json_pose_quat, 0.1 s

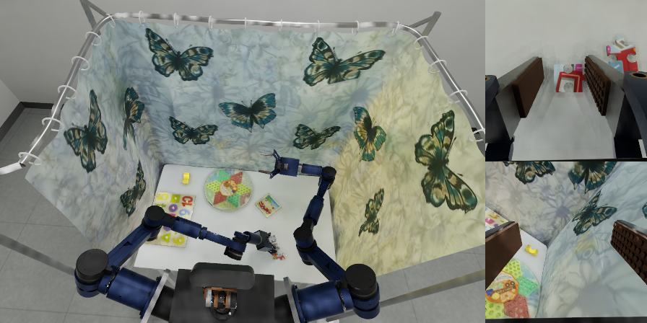R 586 -105 325, 11 99 -1, 75 -7 66, 75. L 294 -209 25, 18 -53 -83, -95 -32 -1, 38. Camera -146 -44 1390, 57 2 -82, 6 -100 2
{"right": {"position": [0.586, -0.105, 0.325], "rotation": [0.253, -0.330, -0.631, -0.654], "gripper": 0.075}, "left": {"position": [0.294, -0.209, 0.025], "rotation": [0.168, 0.777, -0.558, 0.239], "gripper": 0.038}}

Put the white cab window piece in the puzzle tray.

{"right": {"position": [0.584, -0.102, 0.324], "rotation": [0.256, -0.330, -0.631, -0.654]}, "left": {"position": [0.288, -0.210, 0.025], "rotation": [0.169, 0.773, -0.563, 0.239], "gripper": 0.039}}
